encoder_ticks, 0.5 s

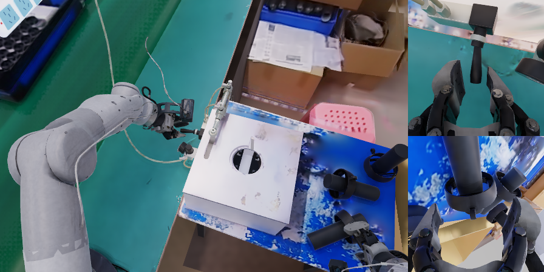R joints -38 11 28 -136 -94 -45 11, 372 -297 109, 57 23 -79, 62 51 60, 85. L joints 158 62 -101 -64 14 -41 31, 564 268 99, 28 -58 -77, -95 -26 -16, 30. Camera 116 56 911, 48 15 -87, 30 -95 0
1612,2171,2371,498,977,1532,2173,85,3841,2755,899,1320,2212,1582,2405,30

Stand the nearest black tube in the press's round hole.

1606,2118,2365,477,1028,1508,2281,86,3841,2755,899,1320,2212,1582,2405,30
